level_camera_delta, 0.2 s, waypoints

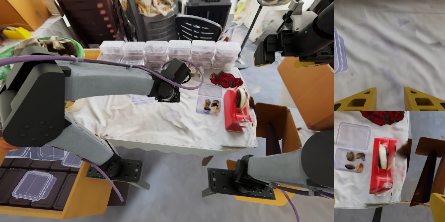R 305 247 330, 6 90 43, 99 -1 -11, 93. L -17 446 402, 4 79 61, 99 3 -11, 23. Camera 550, -5 82 58, 100 6 0

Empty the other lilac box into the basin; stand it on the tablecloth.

R500500500 L546493501508503497501
